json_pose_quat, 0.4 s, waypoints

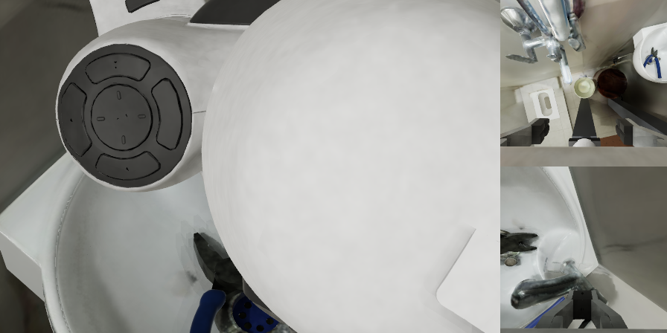R 606 -244 86, 40 -53 -75, 82 -17 55, 0. L 324 254 315, -1 2 -100, -3 -100 -2, 78. Camera 207 70 771, 40 -35 -85, -64 -77 1
{"right": {"position": [0.606, -0.244, 0.086], "rotation": [0.355, 0.763, 0.540, 0.012], "gripper": 0.000}, "left": {"position": [0.324, 0.254, 0.315], "rotation": [0.009, -1.000, 0.017, 0.006], "gripper": 0.078}}

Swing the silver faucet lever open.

{"right": {"position": [0.589, -0.259, 0.089], "rotation": [0.354, 0.689, 0.632, -0.033]}}
